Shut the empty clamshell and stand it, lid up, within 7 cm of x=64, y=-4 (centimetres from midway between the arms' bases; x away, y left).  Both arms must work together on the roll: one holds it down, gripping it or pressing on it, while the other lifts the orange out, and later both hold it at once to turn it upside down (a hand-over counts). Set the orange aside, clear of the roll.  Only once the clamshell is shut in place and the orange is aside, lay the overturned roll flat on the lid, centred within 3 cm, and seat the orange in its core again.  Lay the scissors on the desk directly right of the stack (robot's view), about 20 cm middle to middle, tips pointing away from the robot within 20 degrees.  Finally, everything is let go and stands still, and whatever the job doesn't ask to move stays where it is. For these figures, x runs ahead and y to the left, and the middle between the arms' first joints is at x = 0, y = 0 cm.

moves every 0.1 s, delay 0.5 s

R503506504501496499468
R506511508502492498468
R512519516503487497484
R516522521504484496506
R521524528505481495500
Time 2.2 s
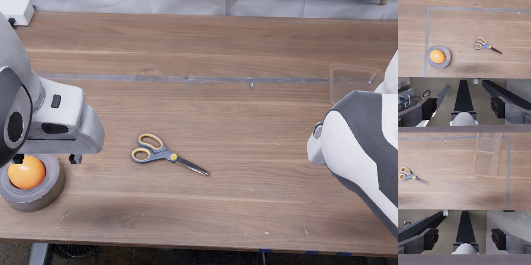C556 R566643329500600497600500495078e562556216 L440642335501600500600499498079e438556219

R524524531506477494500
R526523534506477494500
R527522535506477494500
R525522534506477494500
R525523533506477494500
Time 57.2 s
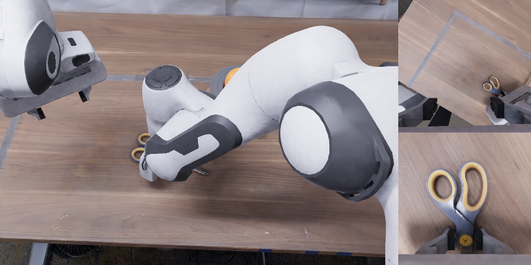C556 R485715379500600500551500586024e548586314 L433663377500600500588500548077e438553275

R551491459501476501490
R554492466500475501490
R560494482500474501490
R563496492500474502490
R564498501500476502490
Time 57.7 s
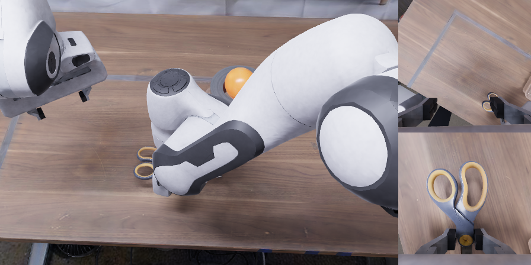C556 R494703361501600499521500598024e555573304 L433663377500600500588500548077e438553275

R563499505500477501490
R562499508500476500490
R562499508500476500490
R558500517500475501490
R553500525500474501490
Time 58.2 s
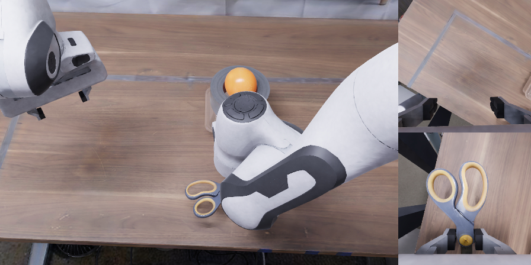C556 R526701351500600499474501596024e569563292 L433663377500600500588500548077e438553275

R541502540500473501490
R534503548500473501490
R521503559500475501490e523527526
R515503563499476500490e518531529
R508503566499476500490
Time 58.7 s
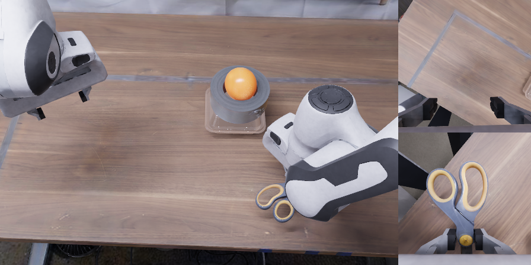C556 R559700357501600500432501574024e584564289 L433663377500600500588500548077e438553275

R508504566500477500490
R509510559500480500490
R507514551500483500490
R502521530500490500490
R503526512
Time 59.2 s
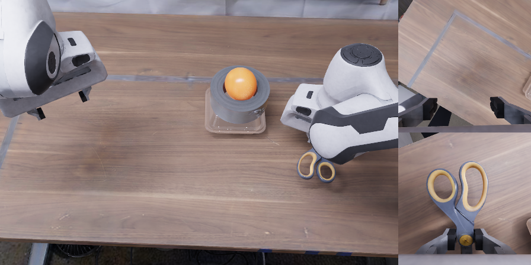C556 R572701386500600499406500533024e596577299 L433663377500600500588500548077e438553275

R501523500
R500515502
R500508503
R500508502
R501506502
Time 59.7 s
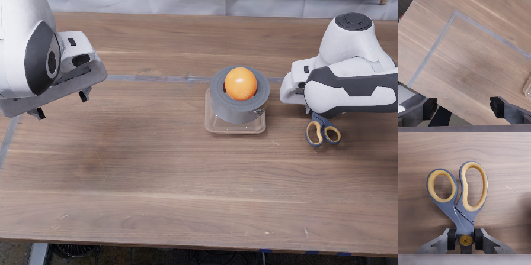C556 R575708406500600499400500509024e600592310 L433663377500600500588500548077e438553275

R501503502
hold
hold
hold
R500501501500500500526
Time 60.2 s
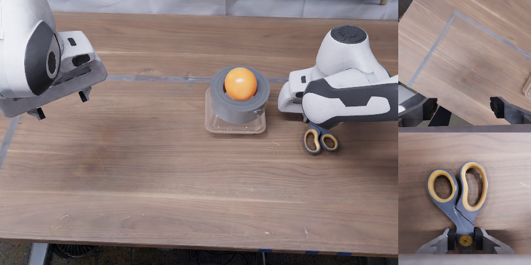C556 R575715406500600499400500509024e600596312 L433663377500600500588500548077e438553275

R500501501500500500526
R500500501500500500525
R500500500500500500505
hold
hold
hold
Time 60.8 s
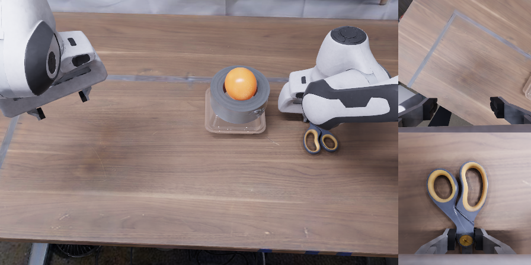C556 R576716406500600500400500509045e600597313 L433663377500600500588500548077e438553275

hold
hold
R500491500
R500483500
R501469499
